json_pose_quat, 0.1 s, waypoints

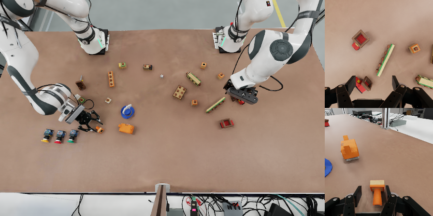R 633 -398 20, 46 71 -53, 84 -55 -1, 54. L 502 391 204, 0 0 -100, -48 -88 0, 78. Camera 826 28 928, -33 -2 -94, 0 100 -2
{"right": {"position": [0.633, -0.398, 0.020], "rotation": [0.232, -0.771, -0.415, -0.424], "gripper": 0.054}, "left": {"position": [0.502, 0.391, 0.204], "rotation": [0.001, -0.969, 0.247, 0.001], "gripper": 0.078}}

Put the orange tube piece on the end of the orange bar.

{"right": {"position": [0.644, -0.396, 0.009], "rotation": [0.229, -0.771, -0.414, -0.427], "gripper": 0.053}, "left": {"position": [0.502, 0.390, 0.204], "rotation": [0.000, -0.969, 0.245, 0.004], "gripper": 0.077}}
